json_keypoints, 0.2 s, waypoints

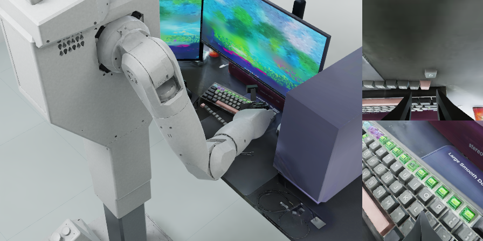R 613 -45 37, 42 66 -63, 84 -54 -1, 0. L 457 117 40, 55 0 -84, -2 100 -2, 28. Base. Camera -638 -1107 1563, 46 55 -70, 77 -64 0
{"right": {"points": [562.4, -123.9, 111.8, 604.4, -39.6, 36.8, 621.2, -50.4, 36.7]}, "left": {"points": [391.8, 117.1, 140.5, 456.8, 140.8, 39.6, 458.0, 93.1, 40.4]}, "base": [0.0, 0.0, 0.000]}

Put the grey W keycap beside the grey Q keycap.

{"right": {"points": [559.6, -119.2, 106.0, 602.4, -38.1, 27.9, 619.0, -49.3, 27.9]}, "left": {"points": [393.1, 117.8, 141.0, 458.3, 142.5, 40.2, 459.5, 93.2, 41.0]}}
